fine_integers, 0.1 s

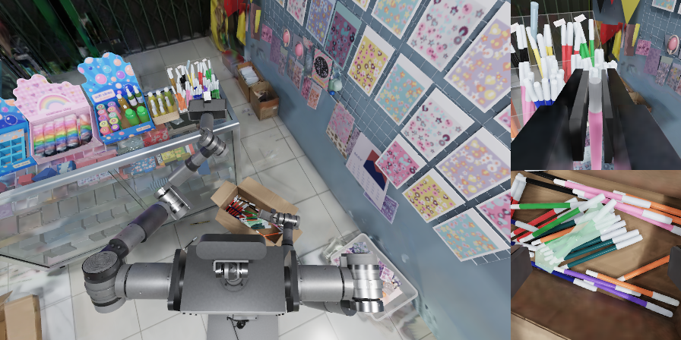R 413 -143 -405, 32 12 -94, -29 -93 -22, 72. L 754 148 226, 96 7 -26, 8 -100 1, 6. Camera -100 -39 1101, 48 -2 -88, 1 -100 2
41311,-14301,-40512,-28922,4907,-4418,7151,75425,14786,22584,-24551,-1023,-18870,587

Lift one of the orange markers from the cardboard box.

40018,-14445,-44835,-29760,7516,-1780,7733,76937,16575,24606,-24011,-1746,-18680,0
